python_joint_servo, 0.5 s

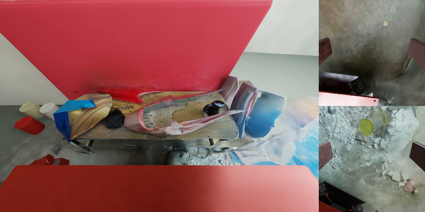R joints 52 -72 -45 -80 40 57 6, 45 -660 30, 10 -14 -99, -83 -55 0, 94. L joints -73 -86 57 -89 -14 78 -65, 184 612 -11, 0 -1 -100, 99 17 0, 94. Torso joints 560. Base. Camera 114 0 876, 61 0 -79, 0 -100 0
right.servo_j([0.906, -1.258, -0.784, -1.397, 0.706, 0.998, 0.101])
right.gripper.move(0.094)
left.servo_j([-1.271, -1.497, 0.986, -1.559, -0.239, 1.354, -1.138])
left.gripper.move(0.094)
torso.move(0.560)
base.move(0.000, 0.000, 0.000)

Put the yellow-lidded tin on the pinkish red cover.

base.move(0.025, 0.000, 0.002)
